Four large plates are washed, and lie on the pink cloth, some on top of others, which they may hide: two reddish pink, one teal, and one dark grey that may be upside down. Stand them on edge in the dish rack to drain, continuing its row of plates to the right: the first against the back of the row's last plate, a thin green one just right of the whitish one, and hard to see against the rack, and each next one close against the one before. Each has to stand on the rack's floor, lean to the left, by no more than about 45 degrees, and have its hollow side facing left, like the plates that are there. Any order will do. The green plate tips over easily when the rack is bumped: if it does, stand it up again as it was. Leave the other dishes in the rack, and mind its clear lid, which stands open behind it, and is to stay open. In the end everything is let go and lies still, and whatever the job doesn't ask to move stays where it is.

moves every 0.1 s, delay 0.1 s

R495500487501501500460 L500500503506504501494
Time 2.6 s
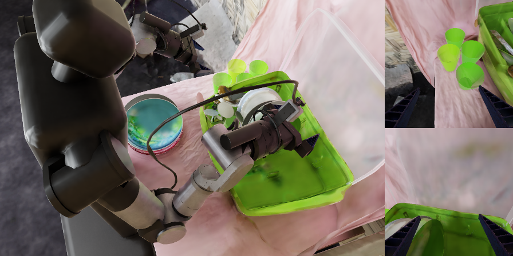C560 R580682362581527552554500416104e481704300 L515717451577560521523504403103e411710423

R489501475501503501460 L500501505512508502494
R486502464501505501460e485501468 L499503507517511502488e477491530
R483501461502504501460e482499462 L498503507519513502491e474488533
R481502454501505501472 L496504508522514502480
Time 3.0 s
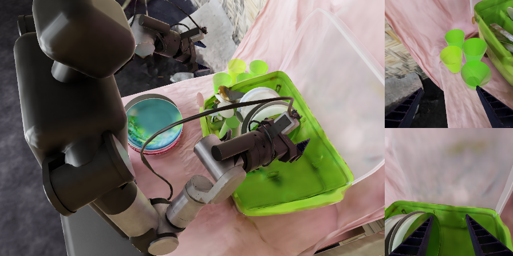C560 R574683349583527549550503413043e475705292 L515716454579557522508527404091e405707430

R480501450502506502488 L496503509525515501484
R479502448503506502500 L491504510528515500468
R479501446502506502500 L488503509530516498475
R479501446502507502500e459491469 L480504503530517498460
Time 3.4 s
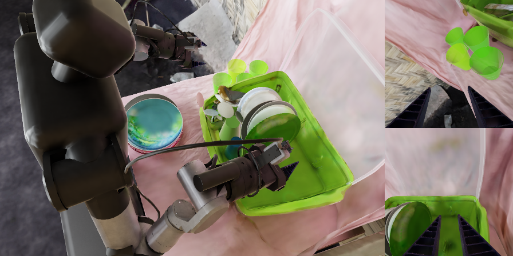C560 R566683332585528544544508410031e464704281 L513716458585547525491559419060e393702436

R479501446502507501500 L473506499530517498469
R479503448501506501500 L464510492529520499478
R480502448501507502500 L457514487528521501492
R482501455501507502500 L452517483525523503500
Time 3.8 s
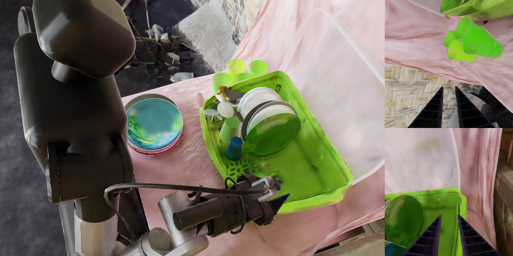C560 R558684311588528539537512408031e447700271 L502717456593533518477588458021e372689438

R484501459501507501500 L450517480523526505500
R486502466501505501500 L448518479520528506500
R487502470501504501500 L447519476517530507500
R493501482 L446518476514531508500
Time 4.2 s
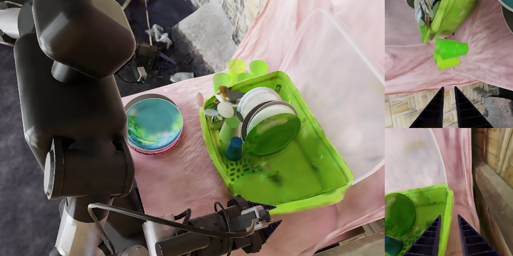C560 R551684296590529534531515406031e435696268 L482723446593536491464593500020e359666445

R498501493e493493495 L445517476511532509500
Re497494494 L447515478508531509500
L449512480506529509500e513466519
L454509483504526509500e513475514
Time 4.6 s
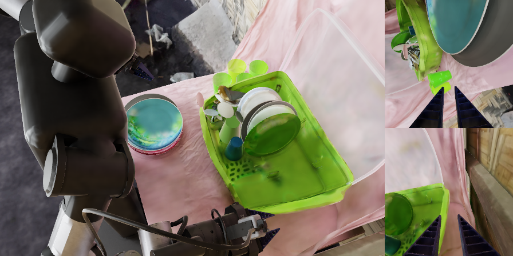C560 R550684293590529532529515405031e431694267 L457730434572551454461586534020e362645456

L458507486502523508500
L464505489501519507500
L468504491500517506500
L482502495500510503500
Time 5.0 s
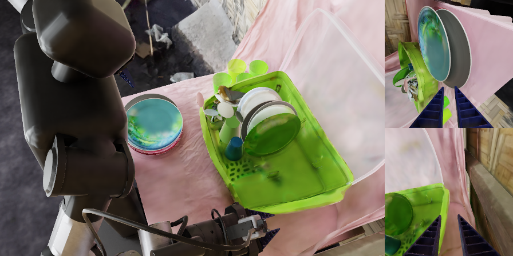C560 R550685293590529532529515405031e431693267 L442731428550558436465581546020e367637461

Re499496496 L495501500
Re499496496
hold
hold
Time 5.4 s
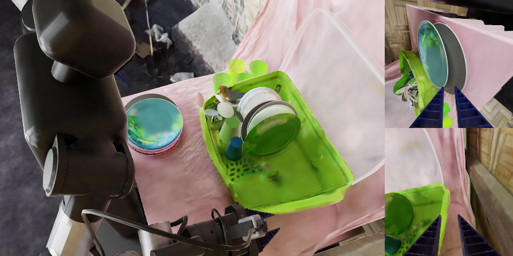C560 R550685293590529532529515405031e431693266 L441732428548559435465581547020e368637462

hold
L501503496498500499500
L503506493496500497500
L506510490494500496500
L508511488493500495500
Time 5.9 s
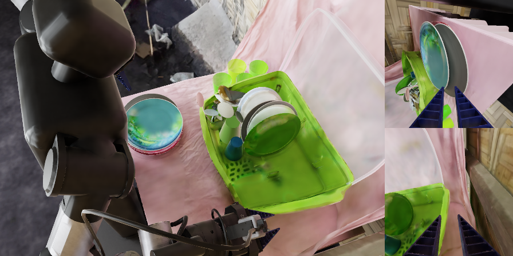C560 R550685293590529532529515405031e431693266 L442734426550554432468584543020e368643461

L510511486493500495500
L510511486493500495500e495537490
L510509487493500496500e496534489
L509507489494499496500
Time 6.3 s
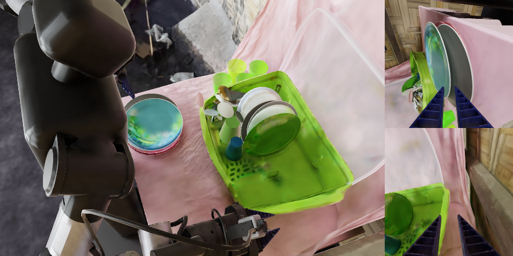C560 R550685293590529532529515405031e431693266 L445738420553543427475590534020e367655459

L508505490496500497500
L507505490497500498500
L508503491
L507502490
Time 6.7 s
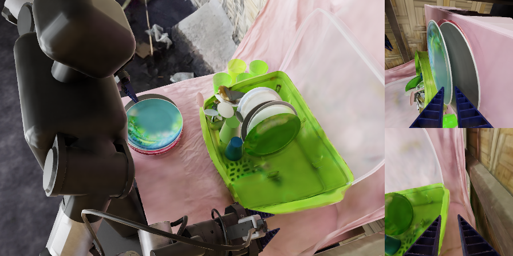C560 R550685293590529532529515405031e431693266 L449740416554538425478593531020e367663457

L505500492497500498500
L503498494495500497500
L503499497495500497492
L504499496496500497492e499515491
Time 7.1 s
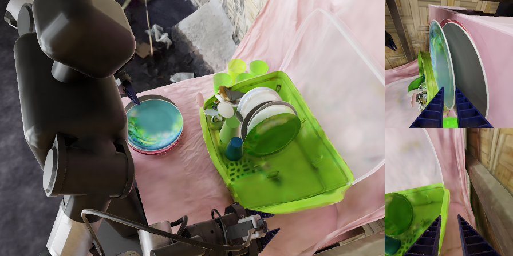C560 R550685293590529532529515405031e431693266 L450739413555532423481595526017e367667455

L502500498497499498484e498513491
L501500501497499498487
hold
hold
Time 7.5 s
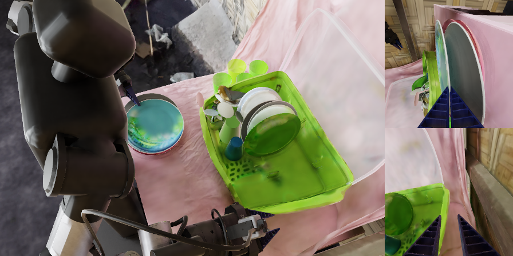C560 R550685293590529532529515405031e431693266 L450739413556528422483596523004e367670453

hold
hold
L501488500
L501477500
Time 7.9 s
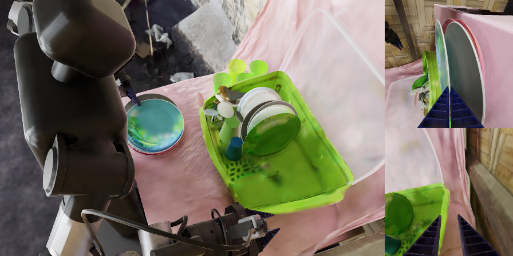C560 R550685293590529532529515405031e431693266 L451739413557528422483596522004e367669453

L500466499
L499461498
L499458498
L499457498
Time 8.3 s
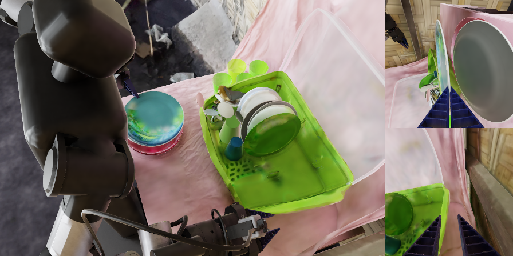C560 R550685293590529532529515405031e431693266 L451725413557528423483596522004e364659455

L500474498
L500492498
hold
hold
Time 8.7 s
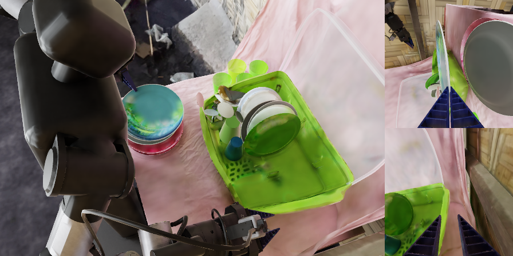C560 R550685293590529532529515405031e431693266 L451717413557528422484596522004e363652457

hold
L509488491495502501497
L519477482490504501497
L528467476486505501497
L531464474484505502497
L538460472482504506497
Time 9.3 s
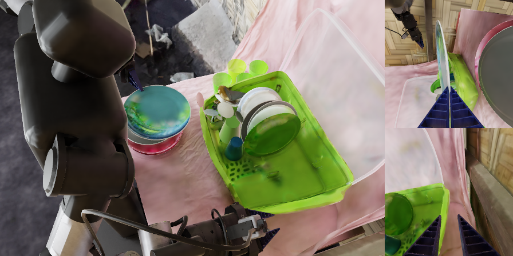C560 R550685293590529532529515405031e431693266 L461705405552514416481598504004e371655462

L543458471480502511497
L548459471477500518497
L551462472476498523497
L550466474477496525497
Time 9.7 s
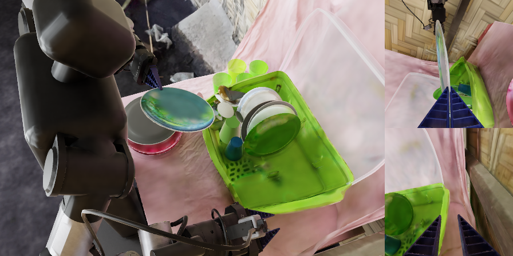C560 R550685293590529532529515405031e431693266 L482690394552499415455585472004e384661468

L547469475478496526497
L545473477479495527497
L544474477479495527497
L542477477480494528497
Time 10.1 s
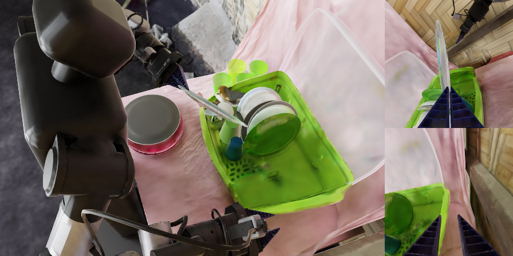C560 R550685293590529532529515405031e431693266 L502679386561496421431546444004e402664473

L542479477482493529497
L542480477484492529497
L542481476485491529497
L541484477490489530497
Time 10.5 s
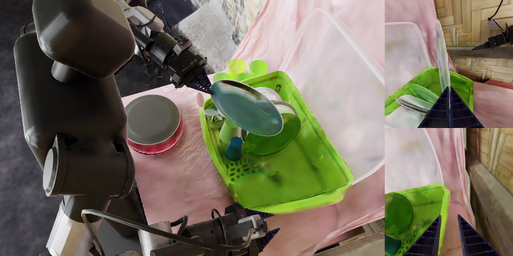C560 R550685293590529532529515405031e431693266 L520672378572507431431495428004e424661473

L541485477493488530497
L539485479497486529497
L537488482500483529497
L532490485502481527497
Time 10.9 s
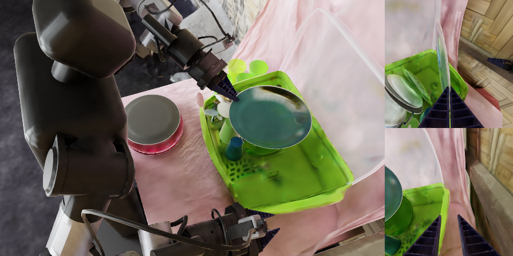C560 R550685293590529532529515405031e431693266 L536669370575538446459462417004e451650463

L528493488503479526497
L523500492505479523497
L521505495505479519497
L519519499505482515497
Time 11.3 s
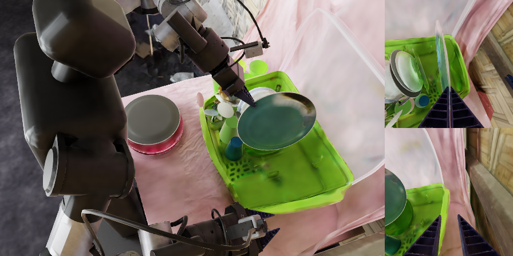C560 R550685293590529532529515405031e431693266 L545670366569567471501460408004e470639445

L517529501504485511497
L513534503502491506497
L511530503
L506518503
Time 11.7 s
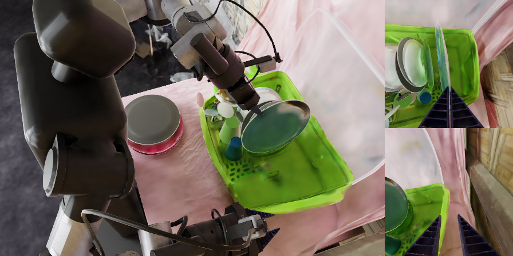C560 R550685293590529532529515405031e431693266 L550681366565574482516464408004e476639435

L502506501
hold
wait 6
L500508500501500499497
L500517500502500498497
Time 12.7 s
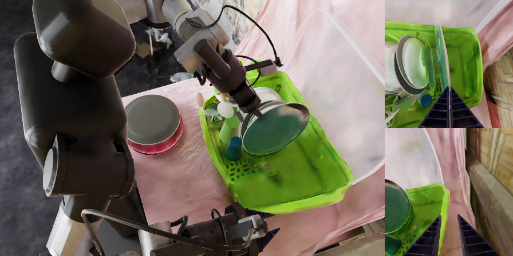C560 R550685293590529532529515405031e431693266 L552684366566573483516464408004e476642436

L497526501
L497526501501500499497
L498523502
L497521501
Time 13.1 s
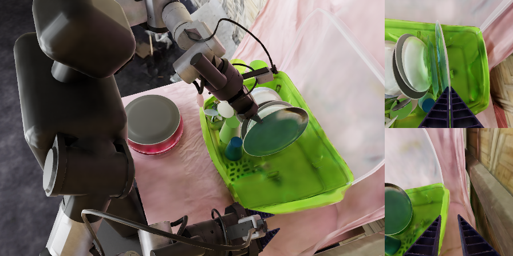C560 R550685293590529532529515405031e431693266 L551694367568572484516465408004e476647436

L498517502
L497515502
L497513501
L498512502
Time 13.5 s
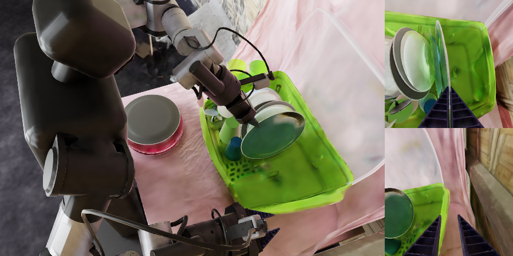C560 R550685293590529532529515405031e431693266 L551699368568572484516465408004e475650437

L498507501500500501514
L498503500500500501508
L499502500
L499502500
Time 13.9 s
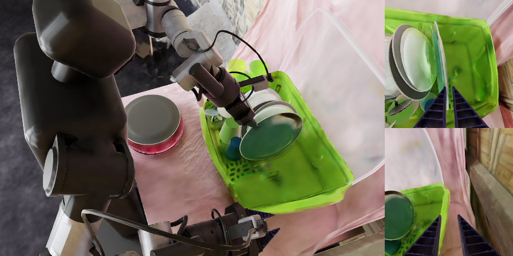C560 R550685293590529532529515405031e431693266 L551701368567572484516465408012e474651438

L499502500
L499502500
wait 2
L494495504499500500500
L489490508498500500500
L487482511
L486478512
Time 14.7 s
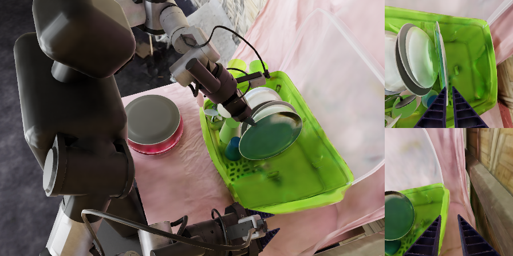C560 R550685293590529532529515405031e431693266 L547698371567573483516464408012e473650442

L483470514
L480465515499501500500
L469476518496505507507
L459489523494508513507
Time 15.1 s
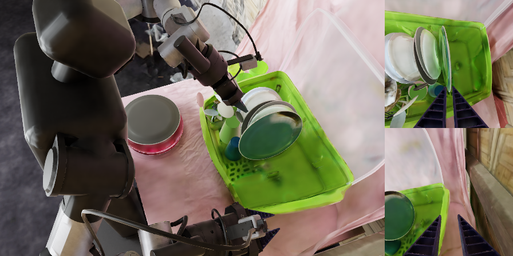C560 R550685293590529532529515405031e431693266 L537687377562576479515463408014e466646451

L450504528490510518509
L445512529487512521506
L443520532485511522505
L444523533484510521500e454526527
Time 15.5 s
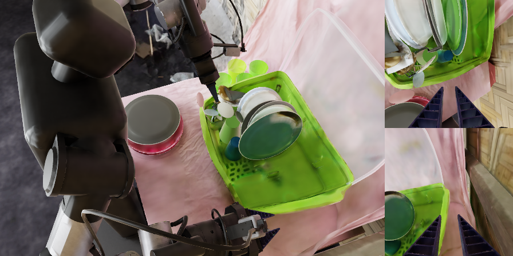C560 R550685293590529532529515405031e431693266 L514692389532584456511451414023e451649464

L446529535482508519500e451531522
L448531536481507518500
L449534538481505515500
L452535539480502512500
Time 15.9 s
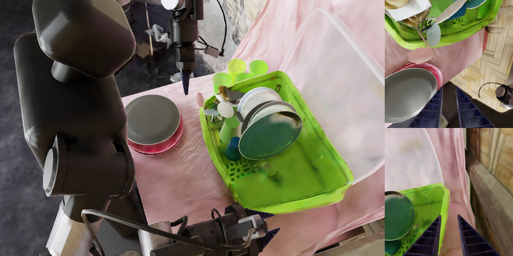C560 R550685293590529532529515405031e431693266 L491704402504573432514432428024e431660472

L452538540480499508500
L454539541480497505500
L453539540481493502500
L455539539482490499500
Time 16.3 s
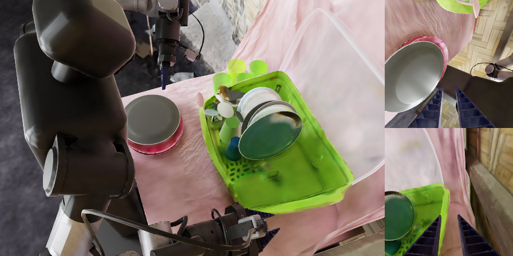C560 R550685293590529532529515405031e431693266 L471719418502549413518414452024e412668472

L456538537486488496500e461521487
L460535534489486494500
L464532529492485493500
L468531525495485493500
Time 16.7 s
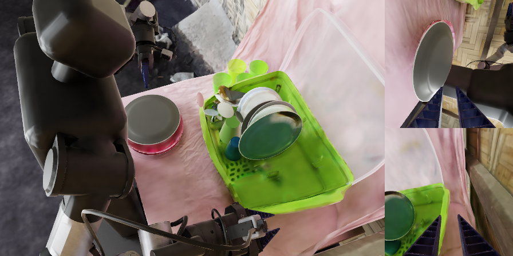C560 R550685293590529532529515405031e431693266 L456732430519534408516406469024e399675468

L472527520498486493500
L475524517499487493500
L486513510500493496500
L496504504
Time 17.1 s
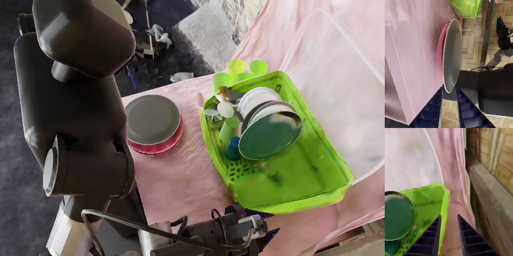C560 R550685293590529532529515405031e431693266 L444742438539528412511404475024e392680463

L502499502
hold
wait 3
L505504490
L509507480499499500500
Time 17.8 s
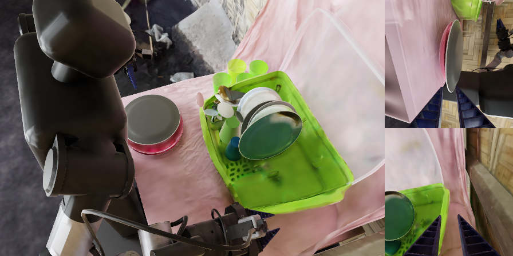C560 R550685293590529532529515405031e431693266 L446743437539528413511404474024e391681462

L510507474
L509505475
L507503478
L505502481
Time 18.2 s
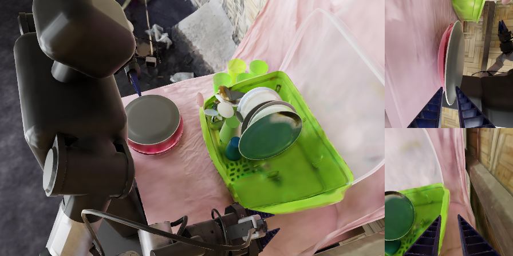C560 R550685293590529532529515405031e431693266 L450745428540527413511404475024e389682460

L503498489498501500488
L500493494497501499488
L500486498496500498490
L500481499496500498500
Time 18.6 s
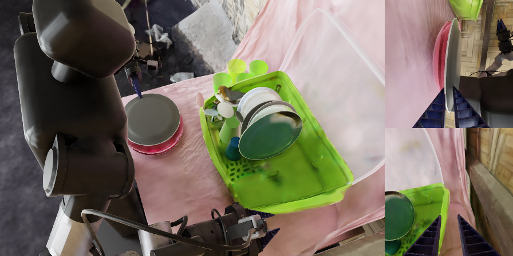C560 R550685293590529532529515405031e431693266 L451742425540523411509403479012e388682459

L501475497496500499495
L502470494495500498500
L502471492496500498500
L502472491497500498500
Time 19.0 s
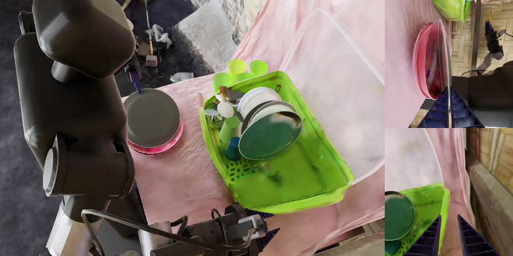C560 R550685293590529532529515405031e431693266 L452733424541518410508402484005e385679460

L502476491497501498495
L502482492497501499495
L502490495
L501496498
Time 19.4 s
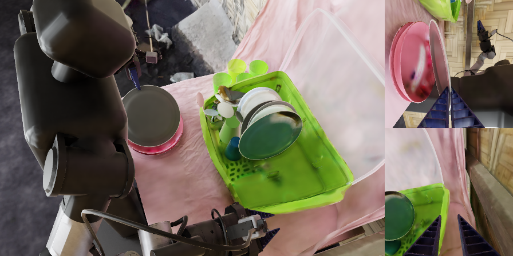C560 R550685293590529532529515405031e431693266 L453724421540514410506401487005e382676461

hold
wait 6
L500489500
L500479500
L500471500
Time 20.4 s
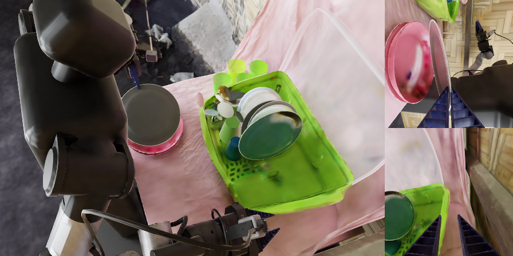C560 R550685293590529532529515405031e431693266 L453721421541513410506401488005e381674461

L499467499
L499480499
L499495499
hold
